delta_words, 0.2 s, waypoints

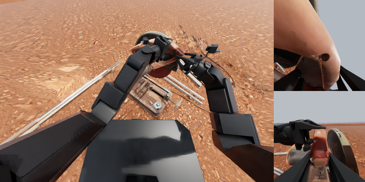R 221 257 356, -74 -13 66, 66 3 75, 36. L 168 237 417, 78 5 62, 12 -99 -7, 57. Base. Camera 787, 0 87 49, 100 0 0

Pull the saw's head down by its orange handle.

R right 14 down 22 near 14 tipaway 1 tipleft 1 close 36 L right 16 down 17 near 14 tipaway 3 ccw 1 tipleft 3 close 41 B500500500
